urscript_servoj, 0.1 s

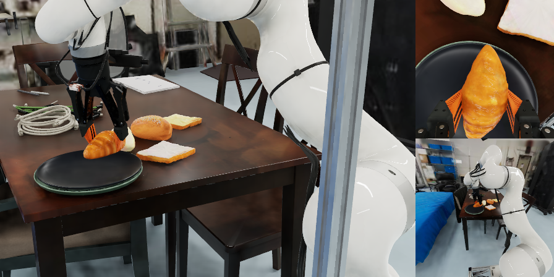R joints 19 -41 -102 -13 -57 72, 702 186 78, 14 -14 -98, -71 -71 0, 63. Camera -499 533 508, 84 -44 -32, -46 -89 0
servoj([0.3355, -0.7114, -1.7778, -0.2231, -0.9897, 1.2526])
rq_move(142)

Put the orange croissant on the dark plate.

servoj([0.3792, -0.7783, -1.8858, -0.2095, -1.0330, 1.2290])
rq_move(215)
